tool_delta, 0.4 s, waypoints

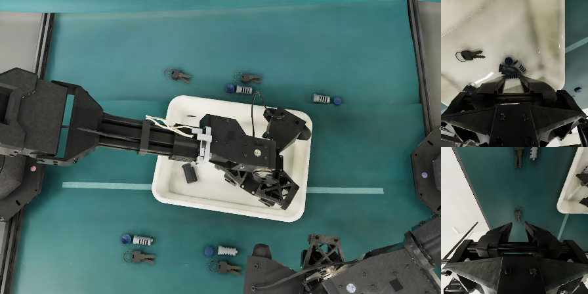R 145 722 -23, 1 100 1, 14 -1 99, 30. L 49 782 157, -2 100 0, 85 1 -53, 35. Camera 797, -2 96 29, 100 2 0

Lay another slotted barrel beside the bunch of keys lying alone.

R518535484500499524499 L514453432500499492493
